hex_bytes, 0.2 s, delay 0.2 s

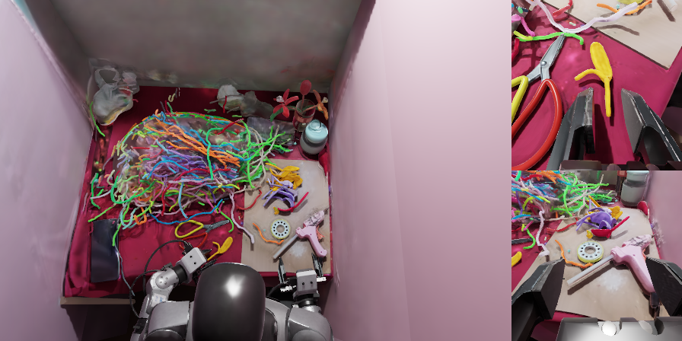R 125 1013 112, -13 33 93, 99 1 14, 80. L -113 1090 128, 68 55 48, 58 -1 -81, 26. Camera 1108, 1 94 34, 100 -1 0

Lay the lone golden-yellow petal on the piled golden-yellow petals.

8008008008008008000008027FD803800800800B16
